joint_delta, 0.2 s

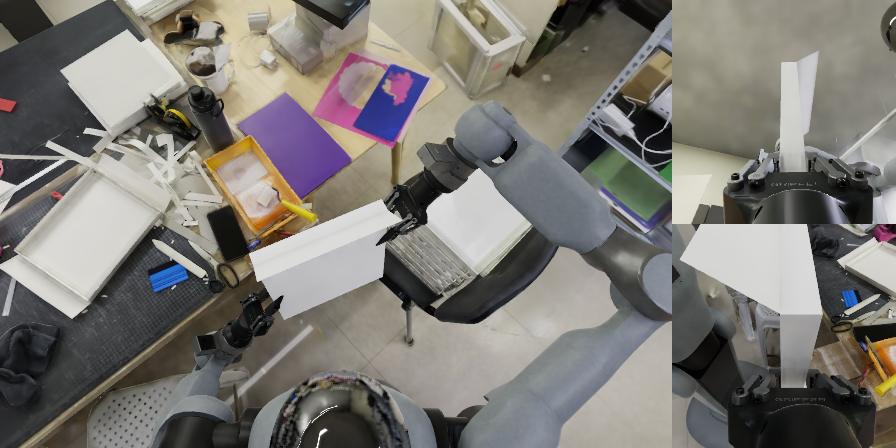R joints 37 43 -61 92 51 -24 -88, 376 -68 371, -34 59 -73, 91 40 -10, 28. L joints 99 -58 -23 -103 -77 -40 76, 276 137 305, 34 -58 74, -91 -40 10, 28. Camera 44 -4 1236, 38 2 -92, 1 -100 -2

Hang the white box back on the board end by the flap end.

R501501499501498500501472 L504499498500501500498472
